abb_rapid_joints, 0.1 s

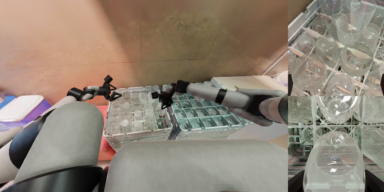R joints -40 40 -57 -103 -11 37 -64, 486 -77 880, -4 27 -96, 99 10 -1, 57. L joints 0 64 -1 -112 37 17 -48, 546 244 965, 47 -71 -53, -83 -56 1, 89. Torso joints 688. Base. Camera 64 61 1410, 70 -1 -71, -2 -100 0
T_ROB_R: MoveAbsJ [-40.2,40.0,-56.8,-102.8,-10.8,36.5,-64.2], vmax, fine, tool0;
T_ROB_R: g_MoveTo 57.5;
T_ROB_L: MoveAbsJ [-0.4,64.1,-1.2,-111.5,36.7,17.0,-48.3], vmax, fine, tool0;
T_ROB_L: g_MoveTo 89.2;
Set_torso [688.2];
Set_base [0.0,0.0,0.0];

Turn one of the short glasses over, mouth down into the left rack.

T_ROB_R: MoveAbsJ [-39.7,39.6,-56.8,-102.1,-11.2,36.2,-63.8], vmax, fine, tool0;
T_ROB_R: g_MoveTo 16.1;
T_ROB_L: g_MoveTo 90.0;
